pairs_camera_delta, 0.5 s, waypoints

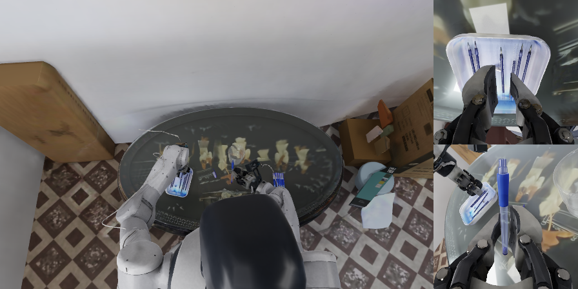R 81 133 1287, -76 -43 48, 63 -32 71, 8. L -181 148 1391, -1 41 91, 99 13 -4, 14. Camera 1379, 2 -41 -91

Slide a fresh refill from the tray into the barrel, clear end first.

R: position x=+0 y=+1 z=+0 rotation rx=+0.1 ry=+0.1 rz=-0.2 grip=-8 | L: position x=-2 y=+2 z=+3 rotation rx=-0.1 ry=-0.1 rz=-0.1
